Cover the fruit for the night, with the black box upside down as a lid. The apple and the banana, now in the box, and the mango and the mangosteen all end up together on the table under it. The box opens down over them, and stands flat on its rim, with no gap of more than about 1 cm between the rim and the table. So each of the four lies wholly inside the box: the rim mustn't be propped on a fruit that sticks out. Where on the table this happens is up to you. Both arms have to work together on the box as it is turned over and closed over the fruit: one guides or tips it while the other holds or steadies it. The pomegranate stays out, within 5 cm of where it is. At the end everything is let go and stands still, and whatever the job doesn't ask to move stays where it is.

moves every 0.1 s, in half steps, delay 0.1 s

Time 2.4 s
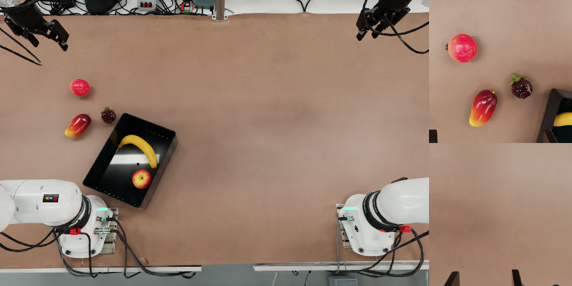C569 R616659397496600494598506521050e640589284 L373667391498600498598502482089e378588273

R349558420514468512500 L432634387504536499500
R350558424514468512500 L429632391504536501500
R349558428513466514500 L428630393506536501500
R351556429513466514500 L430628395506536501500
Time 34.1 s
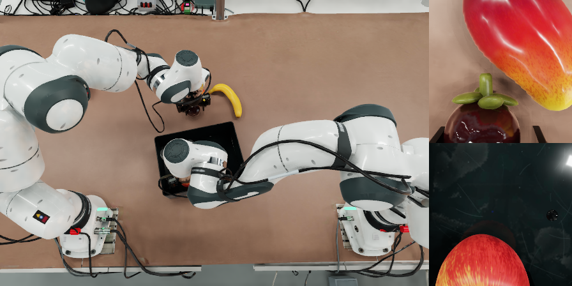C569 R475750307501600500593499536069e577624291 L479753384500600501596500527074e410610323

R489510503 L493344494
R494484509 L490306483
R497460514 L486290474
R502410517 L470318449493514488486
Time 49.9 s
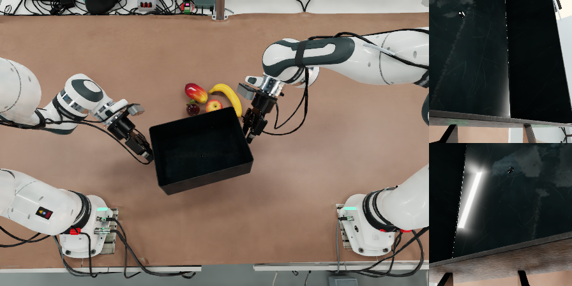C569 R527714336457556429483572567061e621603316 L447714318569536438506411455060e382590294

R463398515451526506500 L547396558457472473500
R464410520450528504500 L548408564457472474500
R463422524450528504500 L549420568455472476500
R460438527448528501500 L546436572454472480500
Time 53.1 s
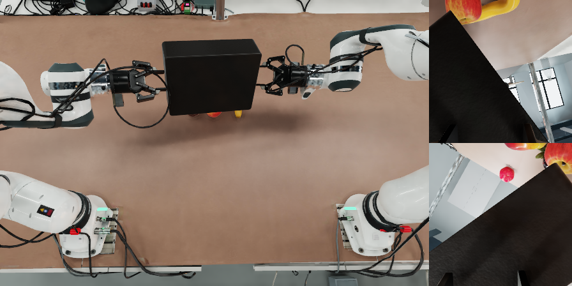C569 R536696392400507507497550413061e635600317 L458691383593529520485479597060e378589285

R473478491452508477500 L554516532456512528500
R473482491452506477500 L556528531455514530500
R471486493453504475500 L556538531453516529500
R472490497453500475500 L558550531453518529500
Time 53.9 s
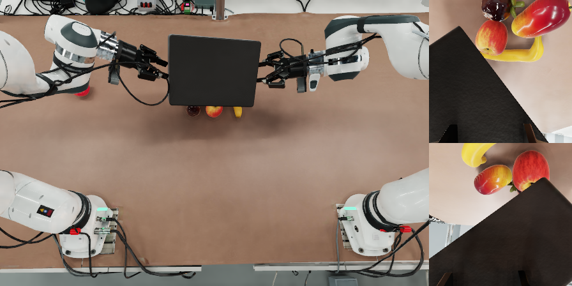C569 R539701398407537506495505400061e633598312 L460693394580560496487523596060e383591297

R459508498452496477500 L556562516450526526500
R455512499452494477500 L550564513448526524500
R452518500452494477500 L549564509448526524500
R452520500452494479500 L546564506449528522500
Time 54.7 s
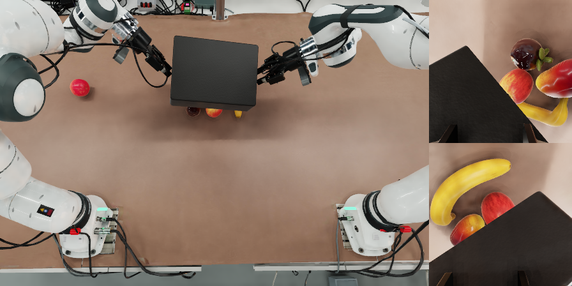C569 R540710398418556485496468405061e631602319 L460703398562567461489558581060e391602321

R451496498466494487500 L549540488466524512500
R452496500466494487500 L546538489466526510500
R452496502467492485500 L546538491465526509500
R453496505469494486500 L548534492467524508500
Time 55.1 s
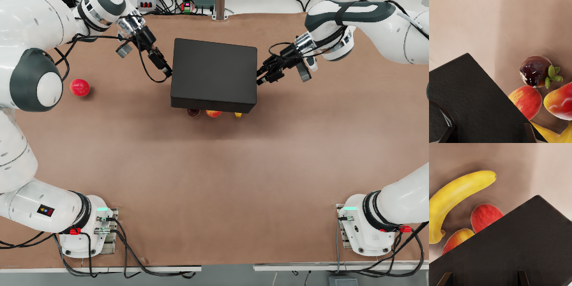C569 R540711397423558473497455411061e631605323 L459705397555565447489568572060e394609329

R453496506472494487500 L547534494469522507500
R453494506480498491500 L548532492479518503500
R453492505487500495500 L546528489486516498500
R452490502491502496500 L547524487491512496500
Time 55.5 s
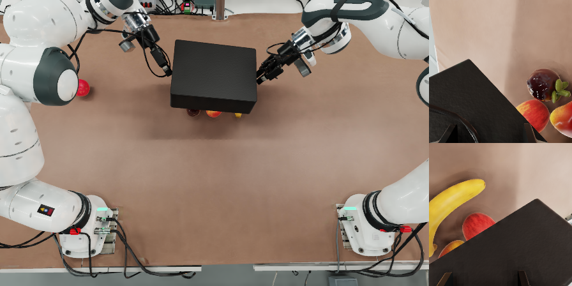C569 R540712398426558465498446416061e630609328 L459707398548561437489575565060e396617337

R452488500493502494500 L548520483493510496500
R453486498493502494500 L548518481493510496500
R455486499493502494500 L548518481493510496500
R455486499495502495500 L549520479493510496500
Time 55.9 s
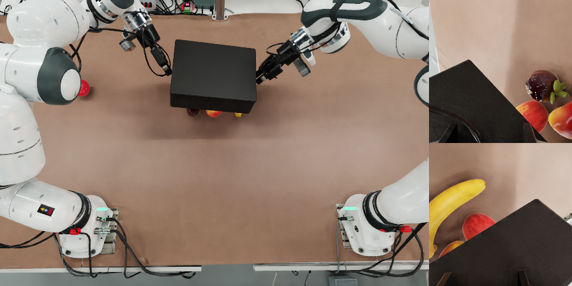C569 R540713398426557464498445417061e630609329 L459707399548561436490576564060e397619338

R455486499495502495500 L549520479493510496500
R455486499495502495500 L549522479493510496500
R455486499495502495500 L549522479493510496500
R455486499495502495500 L551522480493510496500
R457486499495502495500 L551522480493510494500
R458488504490500489500 L551538478490508489500
R457490507488498482500 L554554477486506482500
R456500511487496478500 L554578477485504478500
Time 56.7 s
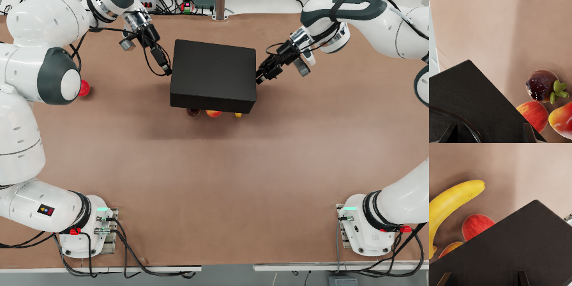C569 R540713398428558463498444417061e629610329 L459707399547560436490576564060e397620338

R455510513485496478500 L555596477483502471500
R454528511487498480500 L557608480485500471500
R454544511488498482500 L560612482487498472500
R455564507491500487500 L561612487491498477500
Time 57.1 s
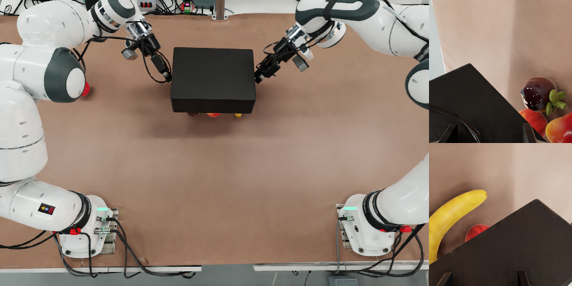C569 R540716399434563458495441420061e627614332 L458719397552553433495580559060e396626343

R456574503492500490500 L561608487494500482500
R456582501494502492500 L561606489496500484500
R454584503498502493500 L562602493497500487500
R454558503 L561576495497500487500
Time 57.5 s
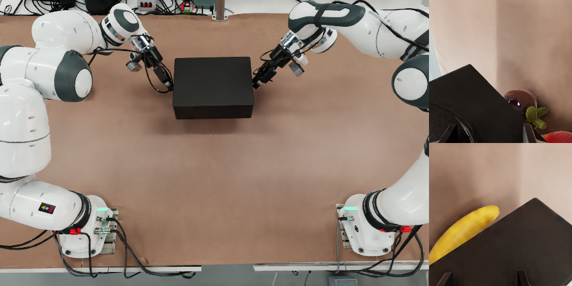C569 R540727399436563456493438422061e625619337 L458732396553551432497581558060e397632347

R454552503 L561572495497502487500
R453544505 L561566495498502485500
R453538505 L561564495498502485500
R451536504 L562562493496502484500
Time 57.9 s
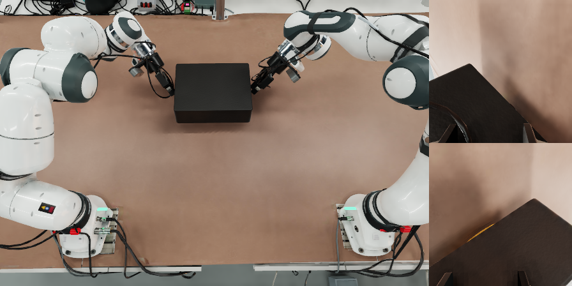C569 R540736399436563455493437422061e624624340 L458740397553551432496581558060e397637349

R452532502 L562558493496502484500
R452526502 L562552493496502484500
R451522504 L562546491498500485500
R451514504 L560538491497500487500
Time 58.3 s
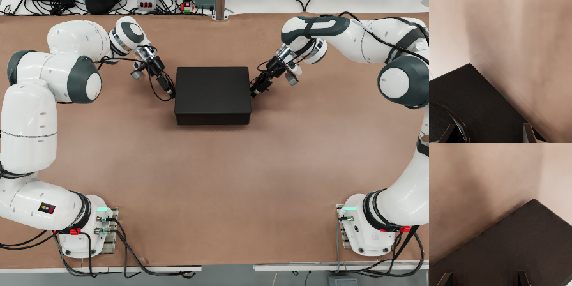C569 R540742399437563455492437422061e623627342 L458747397553551432497581558060e398641351

R451510504 L561534489497500487500
R450510504 L561536489497500487500
R451514506 L561540489495500486500
R453514505 L561542489495500486500
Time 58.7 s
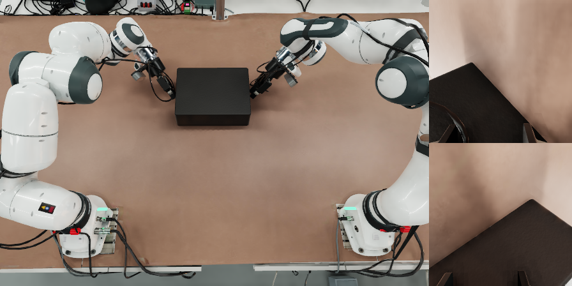C569 R540744399437563455493437422061e623628343 L458747397553551432497581558060e398642351

R453514505 L561542489495500486500
R453514505 L559542488497500487500
R453514505 L559542488497502487500
R455514505 L559542488497502487500
R455514505 L559542488497502487500
R455514505 L559542488497502487500
R455514505 L559542488497502487500
R453514505 L559542488497502487500
R455514505 L559542488497502487500
R455514505 L559542488497502487500
R455514505 L559542488497502487500
R455514505 L559542488497500487500
R470512505 L542540488497500487500
R486510507 L528538487497500487500
R513504505 L502532486497502487500
R538498506 L475526485497502487500
R564480506 L446510484497502489500
R588460502 L423492480496502491500
R595424493500498498529 L416460474496504493529
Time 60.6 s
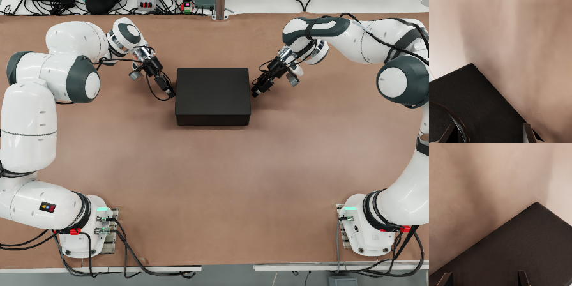C569 R543744401436563456492438422061e625627343 L455747399556549433498581558060e395641351

R595394485501498496529 L415434470497506495529
R576372478501496494529 L430416466499508498528
R561362470502496492517 L445408463500510498515
R544382466500496492505 L460428461500512500500
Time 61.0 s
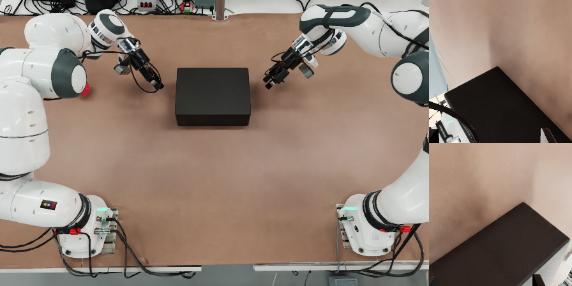C569 R554729405434561457494438421090e630620339 L444731400559547434500582558089e390633349

R536406464499498489500 L471450461498512501500
R529446466497498487500 L478488463497510503500
R527476468497500487500 L482516466495508503500
R524494471497500489500 L483534469495508505500
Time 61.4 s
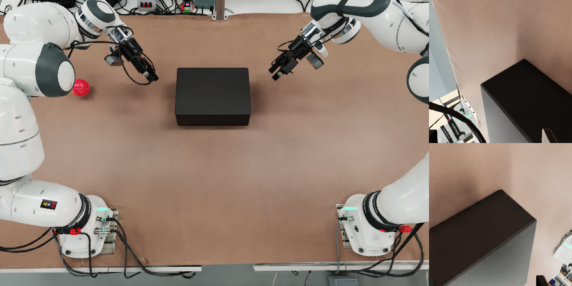C569 R556717404434562457495440421090e632614334 L442720399559547434501580559089e388625345

R523500473495500488500 L485540471493508504500
R522498477497500489500 L484538475495508505500
R522496479497500489500 L485538478495508503500
R521494481497500489500 L485536480495508503500
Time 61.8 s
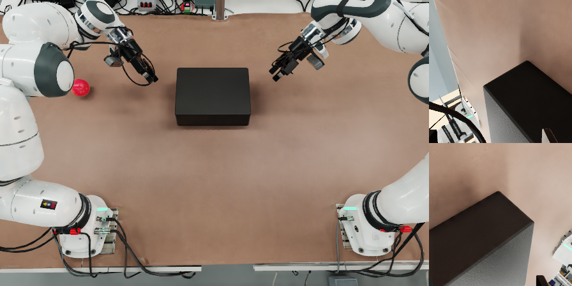C569 R556718403434561457495439421090e632613333 L442720398559547434501581559089e388625344

R521494481497500489500 L485536480497508503500
R521494481497500489500 L485536480497508503500
R521494481497500489500 L485536480497508503500
R521494481497500489500 L485536480497508503500
R520494480499498489500 L485536480497508503500
R515492483500498492500 L488532482497508503500
R507494487 L492526490498506501500
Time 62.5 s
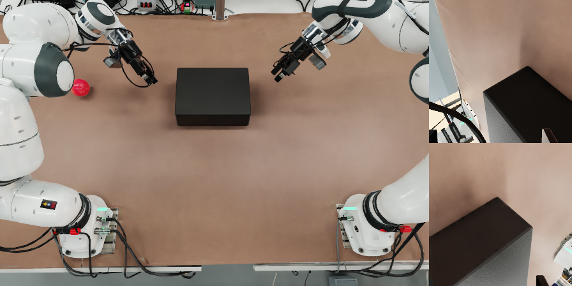C569 R558717401436563456493438422090e632613332 L441721396558547433501582558089e388625344

R502496490 L497520495
R501500494 L498512500
R501502496 L500508500
R501502496 L500508502
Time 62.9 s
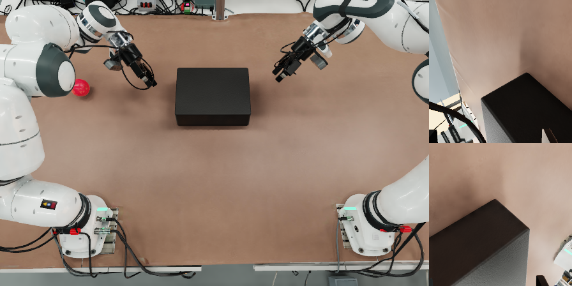C569 R559717401436564456493439421090e632611331 L441723395557546432501583556089e388626345

R499502496 L500508502
R499502496 L500508502
R499502496 L500508502
R499502496 L500508502
L500506502
L500506502
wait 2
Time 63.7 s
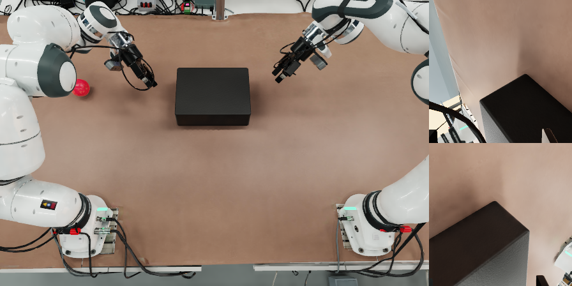C569 R558717400437564456492439421090e631611331 L441724395556546432501582557089e389626345

hold
hold
hold
hold
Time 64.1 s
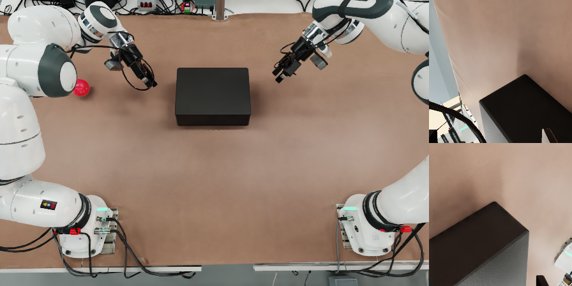C569 R559717400438564456492439421090e631611331 L440724395556546431502582557089e389626345

hold
hold
hold
hold
